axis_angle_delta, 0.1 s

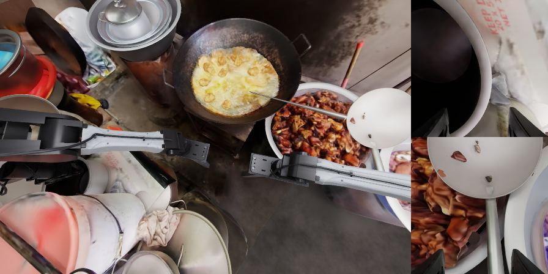R 85 -664 247, 73 5 -68, 4 -100 -3, 53. L -208 605 298, -4 5 -100, 56 -83 -6, 49. Camera -84 4 798, 26 19 -95, 24 -96 -12

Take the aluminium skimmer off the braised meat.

right position: -0.3 -0.9 -2.6; rotation: -0.50 -0.85 0.18 2.7; gripper: 5.2
left position: 0.0 0.0 -0.1; gripper: 4.9
